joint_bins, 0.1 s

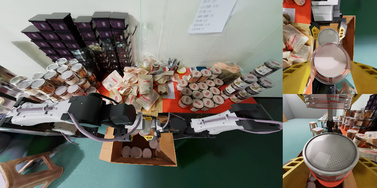R joints 90 86 27 48 0 -1, 1 -25 421, 0 98 -19, 100 0 2, 80. L joints -90 98 107 -74 1 1, -3 49 522, -1 -41 -91, -100 2 0, 84. Camera -88 0 974, 51 0 -86, 0 -100 0

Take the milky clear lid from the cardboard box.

128 128 128 128 128 128 106 128 131 129 129 128 128 117
